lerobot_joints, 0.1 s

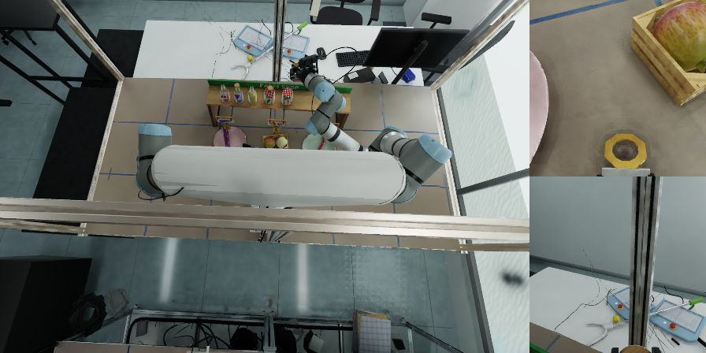R joints 51 -46 111 -69 83 40, 664 -96 544, 83 36 -43, 39 -92 0, 31. L joints -13 -107 -105 -116 -76 -60, 344 153 39, 42 -16 -89, -36 -93 0, 40. Camera -233 23 1540, 29 2 -96, 4 -100 -1
{"right_j1.pos": 50.5, "right_j2.pos": -45.5, "right_j3.pos": 111.4, "right_j4.pos": -69.3, "right_j5.pos": 83.4, "right_j6.pos": 40.0, "right_grip.pos": 36, "left_j1.pos": -13.0, "left_j2.pos": -107.2, "left_j3.pos": -105.4, "left_j4.pos": -115.8, "left_j5.pos": -75.8, "left_j6.pos": -60.5, "left_grip.pos": 45}

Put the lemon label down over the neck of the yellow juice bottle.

{"right_j1.pos": 50.5, "right_j2.pos": -45.5, "right_j3.pos": 111.4, "right_j4.pos": -69.3, "right_j5.pos": 83.4, "right_j6.pos": 40.0, "right_grip.pos": 20, "left_j1.pos": -13.1, "left_j2.pos": -107.0, "left_j3.pos": -105.9, "left_j4.pos": -115.5, "left_j5.pos": -75.8, "left_j6.pos": -60.4, "left_grip.pos": 33}
